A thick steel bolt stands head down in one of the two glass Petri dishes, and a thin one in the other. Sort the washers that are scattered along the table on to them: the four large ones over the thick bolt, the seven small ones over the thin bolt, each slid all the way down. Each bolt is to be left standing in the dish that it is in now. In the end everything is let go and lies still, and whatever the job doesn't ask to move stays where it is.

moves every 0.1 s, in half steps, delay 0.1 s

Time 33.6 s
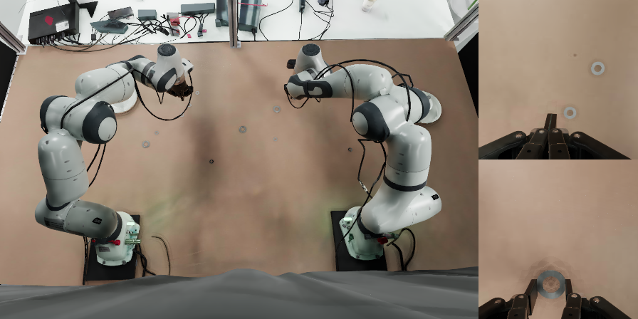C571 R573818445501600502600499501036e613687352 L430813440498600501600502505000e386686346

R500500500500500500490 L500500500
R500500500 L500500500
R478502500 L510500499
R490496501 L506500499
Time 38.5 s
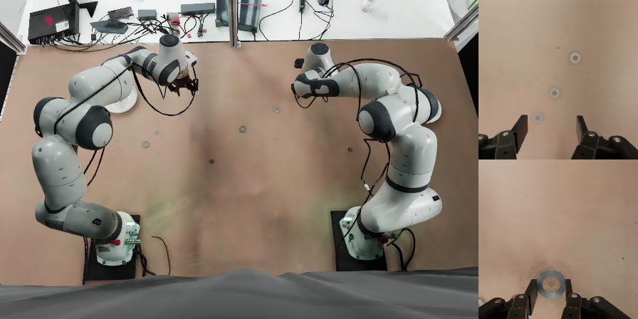C571 R579816444502600502600498501036e615685351 L438798436499600500600501505060e388680340

L495560511502500501471
L496586514500500500472
L496604514500500500488
L498608515
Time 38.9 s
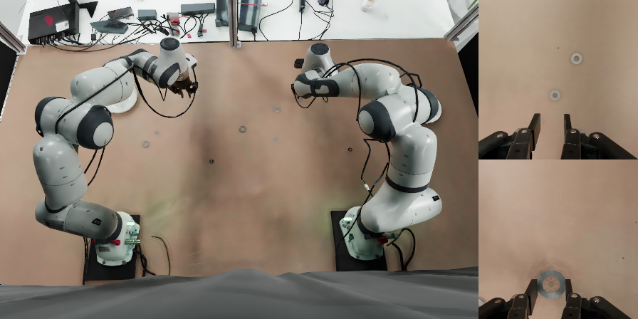C571 R579816444502600502600498501036e615685351 L437804436499600501600501505031e388682342

L500586514
L501574513
L502560515
L502546515
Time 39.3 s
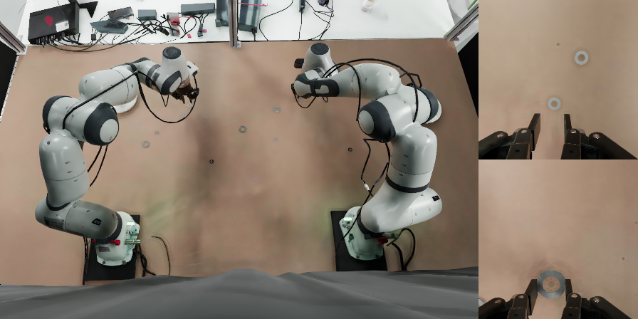C571 R579816444502600502600498501036e615685351 L437815436499600500600501505031e389687346

L501544517
L501544517
L502538515
L504538517
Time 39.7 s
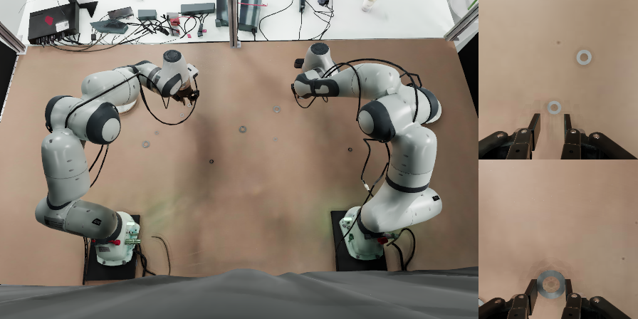C571 R579816444502600502600498501036e615685351 L437818436500600500600500505031e389688347

L504538517
L504532517
L503532518
L503532518
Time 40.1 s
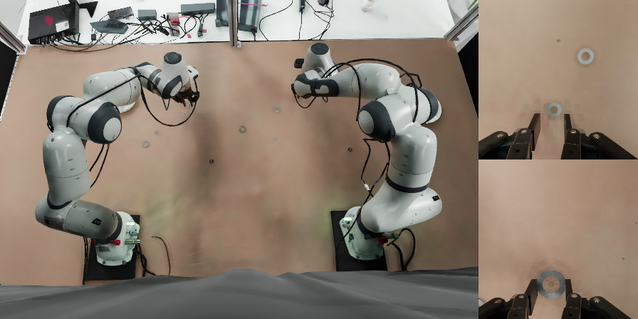C571 R579816444502600502600498501036e615685351 L437821436500600500600500505031e389689348

L504530519
L504530519
L504530519
L504528519
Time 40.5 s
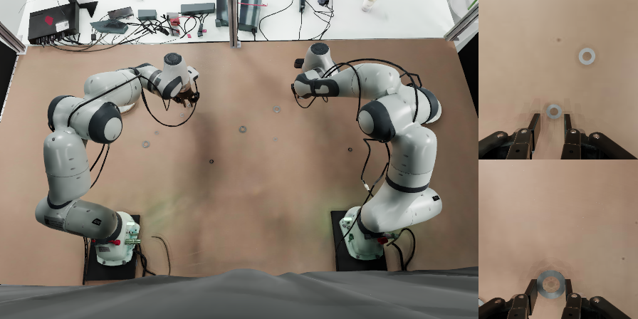C571 R579816444502600502600498501036e615685351 L437822436500600500600500505031e389690348

L503528518
L503526518
L504524517
L504522517
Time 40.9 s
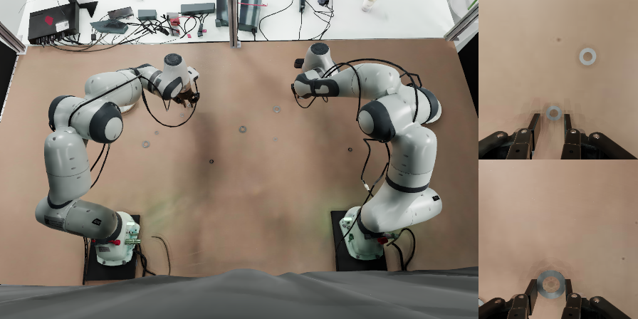C571 R579816444502600502600498501036e615685351 L437823436500600500600500505031e389691349

L505522518
L504522517
L503522518
L504520517
L504514512
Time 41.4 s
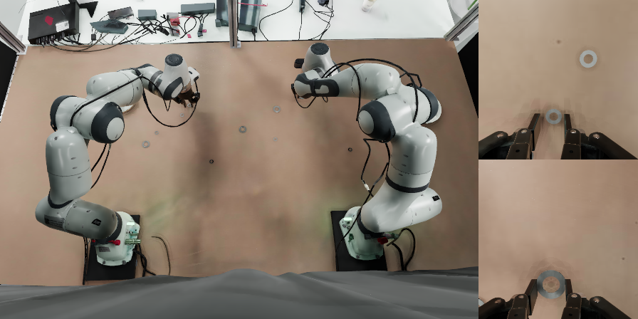C571 R579816444502600502600498501036e615685351 L437825437499600501600501505031e390692349

L503508507
L499504502
L497504498
L496504495
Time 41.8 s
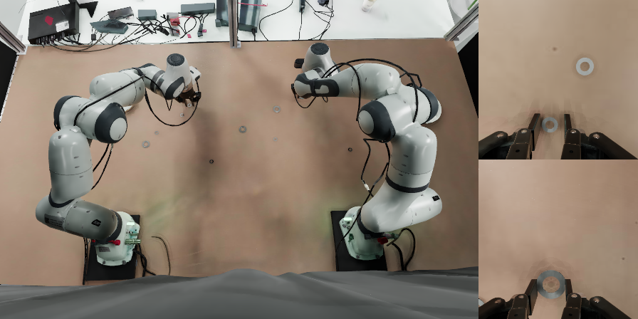C571 R579816444502600502600498501036e615685351 L438825439499600502600501505031e391694350

L496504495
L496504495
L496504495
L496504495
L496504495
L496504495
L496504495
R510494499 L496502495497500501495
R520488498 L496500495497500501495
R549484498 L497500493497500501490
R574480495 L502500494498500499494
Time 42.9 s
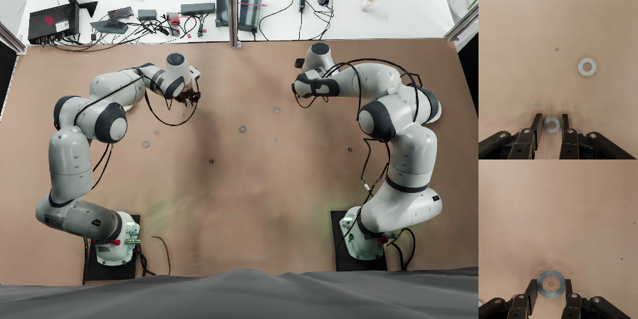C571 R581816445502600502600498500036e616685351 L437825439498600501600502505026e391694350

R594476491498498499490 L502500494498500499475
R603474483 L506500494499500497479
R602474475 L506500494499500497481
R600472469 L506500494499500497482
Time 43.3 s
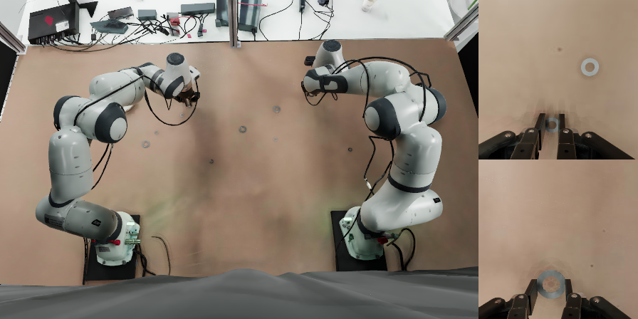C571 R593815447502600501600498501036e621683351 L436825439498600501600502506018e391694350

R599472468 L506500494499500497482
R600474469 L506500494499500497482
R601474472 L506494494
R601476472 L506486494
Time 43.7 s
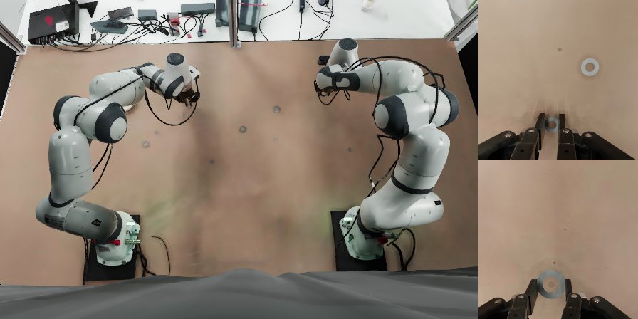C571 R610813446502600501600498501036e627680349 L436825439498600501600502506018e391694350

R601476472500498500490 L506478494
R599476471 L499464494
R598476472 L492450495
R598476472 L483436496
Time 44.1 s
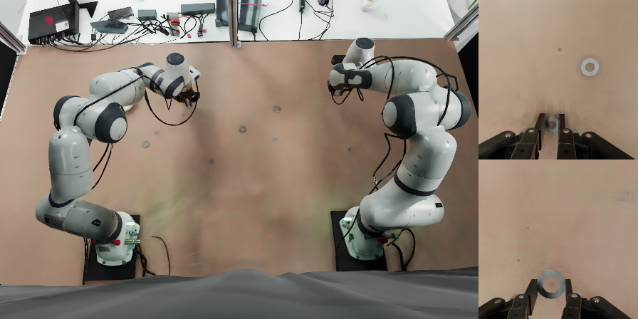C571 R623812446502600500600498502036e632678347 L436825439498600501600502506018e391693350

R598476472 L463424498
R597474471 L446416499
R597474471 L434414496
R595474473 L423422491500506496490
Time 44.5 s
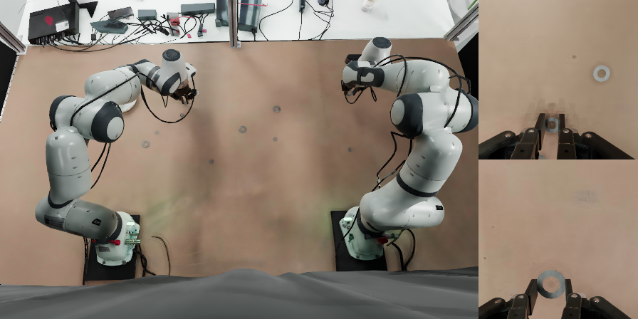C571 R640810445502600501600498502036e637677346 L429820441497600501600503507018e388691349

R594476472499500502490 L420430487499506494490
R594476472 L420436484499506494490
R595476470 L421440483499506494490
R595476470 L423440484499504494490
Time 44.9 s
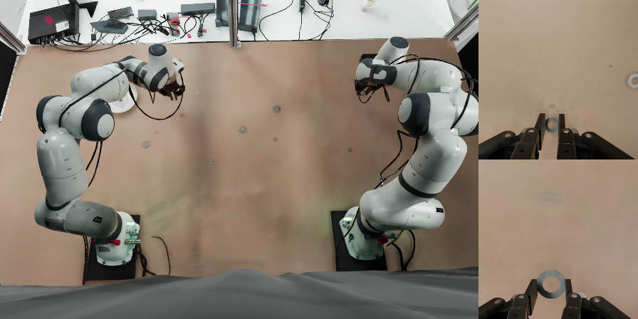C571 R655808444501600501600499502036e642676345 L416816443496600501600504506018e382687347

R593474474 L425440483500504493490
R591474477 L426440486500504493490
R591472480 L424442485500504493490
R592472483497498501490 L425442488500504493490
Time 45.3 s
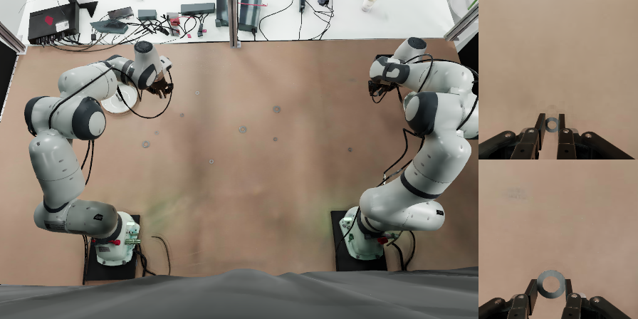C571 R667807442501600501600499502036e646676344 L404813444495600501600505506018e378684346

R593474484 L423442487500504493490
R595476485 L423442487500504493490
R594480486 L423442487500504493490
R593484488 L423442487500504493490
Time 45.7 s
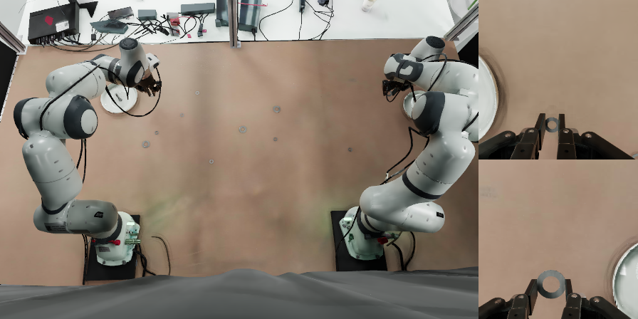C571 R682804441501600501600499503036e650676343 L391811445496600500600504506018e373682345

R594486491 L425442488502504494490
R594490494 L425442488502504494490
R596492495496498502490 L425444488502504494490
R596492497 L425444488500504493490
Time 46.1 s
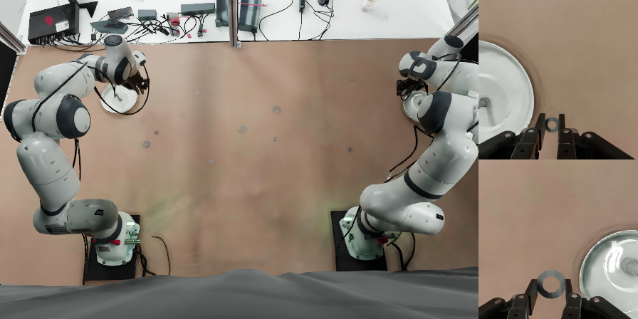C571 R698801439501600501600499503036e655677342 L376808446496600500600504506018e368680343

R596492497 L427444489500504493490
R598494499 L427444491502504494490
R598494499 L428446494502504494490
R594496498 L434446496503504492490
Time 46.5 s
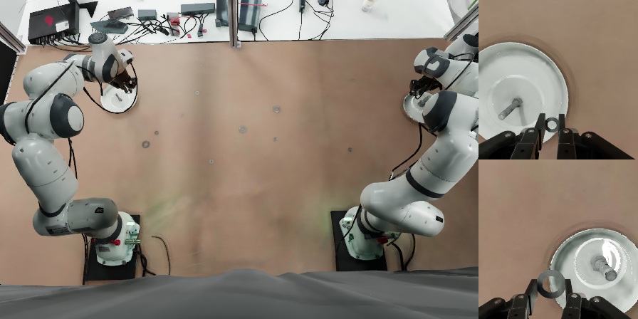C571 R711800438500600501600500504036e660680343 L364805446495600500600505505018e364679342

R567498500 L457452496503504492490
R557502501 L466456497503504492490
R548504500 L475462498502504494490
R545506500 L478464500502504494490
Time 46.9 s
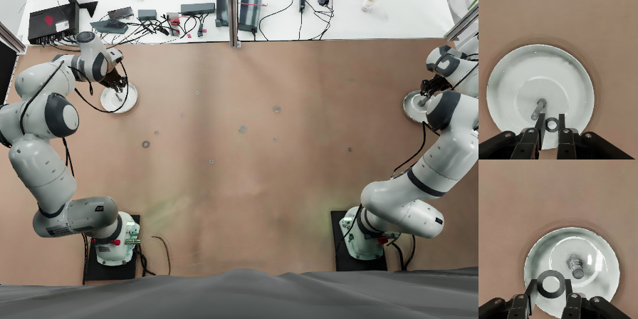C571 R723799438500600501600500504036e665684345 L354804446496600500600504505018e361679341

R543506499 L480466502503504492490
R539504499 L485466502503504492490
R528502497 L492468502503504492490
R520506498 L498474503503504492490
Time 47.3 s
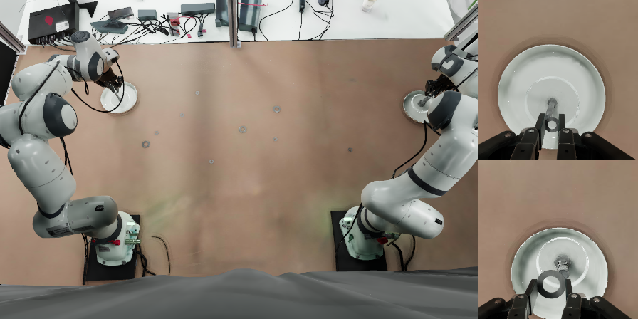C571 R728800438500600501600500504036e667686346 L349804445495600500600505505018e360679341

R514510497 L502480504503504492490
R511514498 L505484503503504492490
R512516496 L504488505503504492490
R514516497 L504492505503504492490
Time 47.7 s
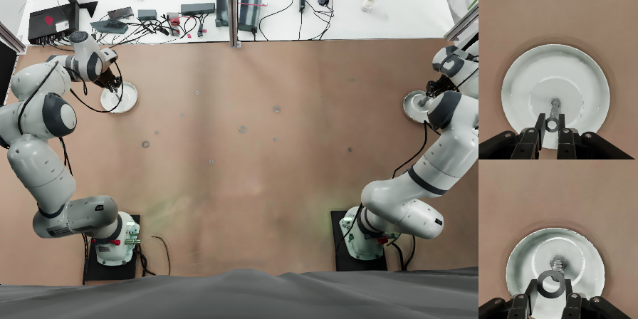C571 R729802438500600501600500504036e668687346 L349804445495600499600505505018e359679341

R514512497 L506490506503504492490
R511506498 L506486509504502493490
R510502499 L508482510504502493490
R507498500 L507478512504502493490
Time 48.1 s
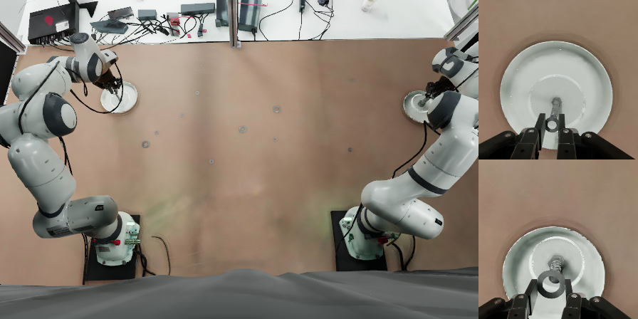C571 R730804438499600500600501504036e669689347 L348806444496600498600505505018e359680342

R507498500 L507476512505502492490
R507498500 L507476512505502492490
R506498499 L505478510504504493490
L502482504
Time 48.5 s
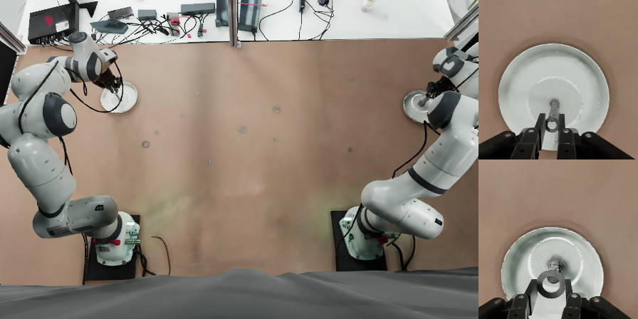C571 R731804438500600501600500503036e669689347 L349804446498600500600502505018e359680342

L503488499
L503490495
R496500500 L504492493
L503494492
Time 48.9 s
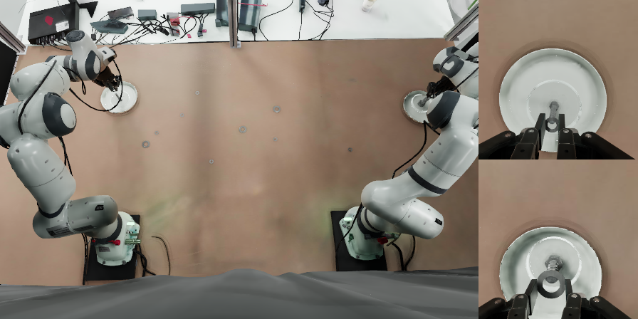C571 R731804438500600500600500504036e669689347 L349803447499600501600501504018e359680341

L503498492
L504500490
L503502492
L503502495
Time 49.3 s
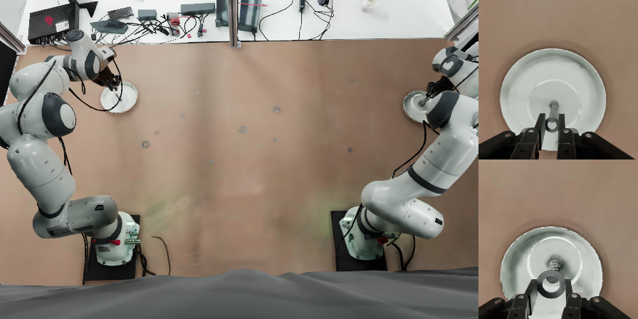C571 R731804438500600500600500504036e668689347 L349803446499600501600501503018e359679341

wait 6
R501504503 L497506501
R501508503 L496512500
R501512506 L496518500
R501512506 L497518501
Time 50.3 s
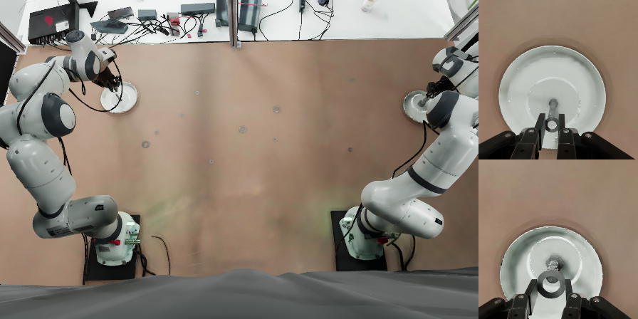C571 R731804438500600500600500504036e668689348 L349803445499600500600501504018e359679341

R503514507 L498520503
R503514507 L497524505
R505514508 L497526505
R503512507 L497524508
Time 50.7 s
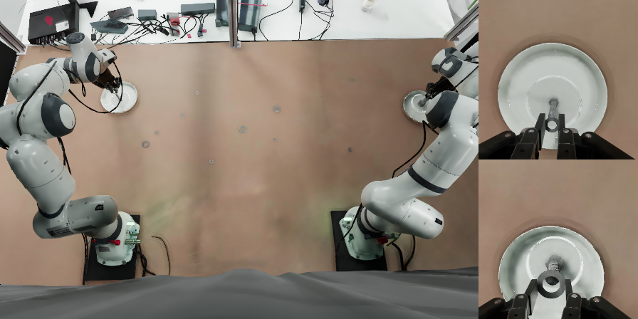C571 R731806438499600499600501504036e669690348 L349804445499600500600501504018e359679341

R505508508 L497522508
R503504507 L498518511
R503502507 L497518512
R503502507 L497518512
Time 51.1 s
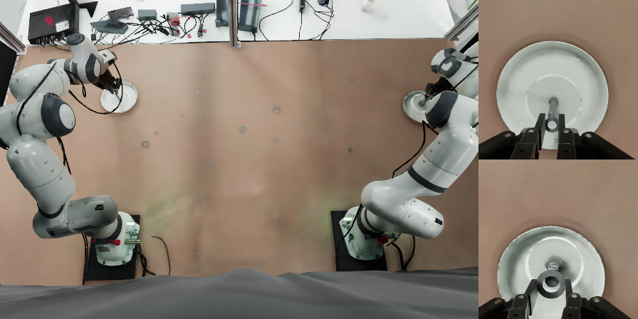C571 R731806438499600499600501504036e669691349 L349805444499600500600501504018e359679341

R503502507 L497516512
R503502507 L497516512
R503502507 L496512510
R502502504 L496506510
L496502510
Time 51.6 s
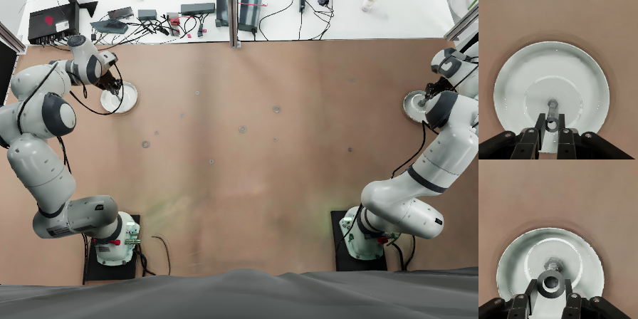C571 R731806438500600499600500504036e669691349 L349807445500600500600500504018e359680342

L496498507
L496496502
hold
L498498496
